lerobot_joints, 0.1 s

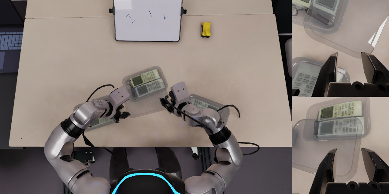R joints -40 -47 19 -14 100 61 -33, 313 -79 69, 56 47 -69, 40 -88 -27, 37. L joints -63 58 -41 -9 -72 76 -20, 268 79 64, 9 -47 -88, -78 -58 23, 37. Camera 153 -13 846, 21 1 -98, -2 -100 -2
{"right_j1.pos": -40.5, "right_j2.pos": -47.5, "right_j3.pos": 19.1, "right_j4.pos": -13.8, "right_j5.pos": 100.0, "right_j6.pos": 60.7, "right_j7.pos": -32.9, "right_grip.pos": 42, "left_j1.pos": -62.9, "left_j2.pos": 58.5, "left_j3.pos": -41.5, "left_j4.pos": -9.2, "left_j5.pos": -72.2, "left_j6.pos": 76.2, "left_j7.pos": -19.9, "left_grip.pos": 42}

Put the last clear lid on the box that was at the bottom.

{"right_j1.pos": -55.1, "right_j2.pos": -44.1, "right_j3.pos": 25.7, "right_j4.pos": 5.5, "right_j5.pos": 90.6, "right_j6.pos": 66.5, "right_j7.pos": -16.2, "right_grip.pos": 42, "left_j1.pos": -70.3, "left_j2.pos": 53.1, "left_j3.pos": -46.0, "left_j4.pos": 4.7, "left_j5.pos": -66.0, "left_j6.pos": 74.5, "left_j7.pos": -28.1, "left_grip.pos": 42}
